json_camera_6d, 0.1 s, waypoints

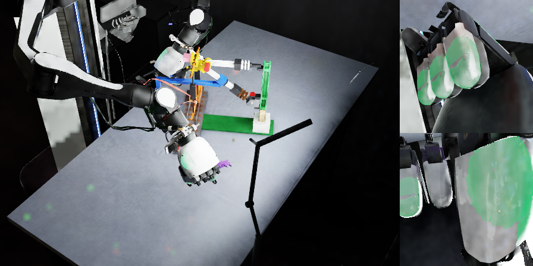R 9 111 1288, 45 31 84, -45 -73 51, 11, tips 34 90 71, 35 54 74, 22 75 8, 38 73 -4, 53 71 -16. L -100 -200 1628, -29 13 95, -61 74 -28, 33, tips 26 -103 79, 26 -43 81, 19 -74 16, 36 -73 4, 52 -73 -7. Camera 1044, 0 -71 -70
{"right": {"position": [0.009, 0.111, 1.288], "rotation": [-0.774, 0.605, 0.188, -0.449, -0.734, 0.510], "gripper": 0.011, "thumb": [0.034, 0.090, 0.071], "index": [0.035, 0.054, 0.074], "middle": [0.022, 0.075, 0.008], "ring": [0.038, 0.073, -0.004], "little": [0.053, 0.071, -0.016]}, "left": {"position": [-0.100, -0.200, 1.628], "rotation": [0.741, 0.658, 0.134, -0.608, 0.742, -0.284], "gripper": 0.033, "thumb": [0.026, -0.103, 0.079], "index": [0.026, -0.043, 0.081], "middle": [0.019, -0.074, 0.016], "ring": [0.036, -0.073, 0.004], "little": [0.052, -0.073, -0.007]}}

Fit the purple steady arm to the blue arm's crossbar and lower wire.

{"right": {"position": [-0.018, 0.075, 1.300], "rotation": [-0.829, 0.399, 0.392, -0.273, -0.900, 0.340], "gripper": 0.000, "thumb": [0.034, 0.090, 0.071], "index": [0.035, 0.054, 0.074], "middle": [0.022, 0.075, 0.008], "ring": [0.038, 0.073, -0.004], "little": [0.053, 0.071, -0.016]}, "left": {"position": [-0.099, -0.200, 1.628], "rotation": [0.738, 0.662, 0.129, -0.611, 0.737, -0.288], "gripper": 0.039, "thumb": [0.026, -0.102, 0.079], "index": [0.026, -0.044, 0.081], "middle": [0.019, -0.074, 0.016], "ring": [0.036, -0.073, 0.004], "little": [0.052, -0.073, -0.007]}}
